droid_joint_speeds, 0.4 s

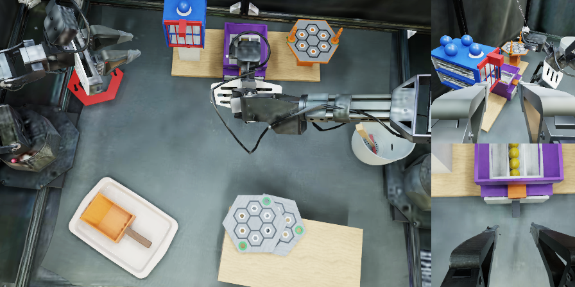R joints -7 25 2 -40 60 99, 174 -12 70, 57 6 -82, 7 -100 -2, 36. L joints 30 -55 61 9 8 -9, 151 214 270, 49 -83 -27, -86 -51 0, 29. Camera -225 24 916, 29 2 -96, 10 -99 1

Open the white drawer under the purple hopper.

[0.00, 0.00, -0.01, 0.00, 0.00, -0.01, 0.47, 0.00, 0.00, 0.00, 0.00, 0.00, 0.00, 0.54]
